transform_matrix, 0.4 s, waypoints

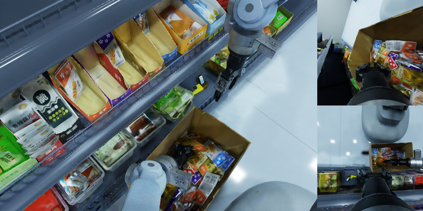R 420 -184 506, -5 13 -99, -5 99 13, 75. L 402 -42 315, 7 -76 -65, -38 58 -72, 15. Camera 228 291 1179, 38 -37 -85, -69 -72 0
right matrix: -0.997 -0.055 -0.052 0.420 -0.061 0.990 0.128 -0.184 0.044 0.131 -0.990 0.506; gripper: 0.075
left matrix: -0.922 -0.379 0.071 0.402 -0.298 0.581 -0.758 -0.042 0.246 -0.720 -0.649 0.315; gripper: 0.015

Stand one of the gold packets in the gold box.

right matrix: -0.996 -0.065 -0.056 0.420 -0.072 0.989 0.129 -0.184 0.047 0.132 -0.990 0.505
left matrix: -0.920 -0.384 0.077 0.403 -0.308 0.590 -0.746 -0.032 0.241 -0.711 -0.661 0.300; gripper: 0.011
